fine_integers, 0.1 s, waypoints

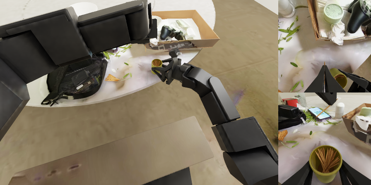R 598 -49 35, 60 75 -28, 79 -62 0, 45. L 655 6 121, 45 -16 -88, -5 -99 15, 0. Base. Camera 217 27 455, 50 1 -86, 0 -100 -1
59765,-4882,3516,-19441,-9426,-14652,4478,65548,568,12074,29008,-138,6959,33,0,0,0

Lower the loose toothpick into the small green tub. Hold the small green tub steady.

59677,-4862,3603,-19446,-9425,-14649,3976,64608,-487,13205,27722,-2421,8756,0,-3,-1,7
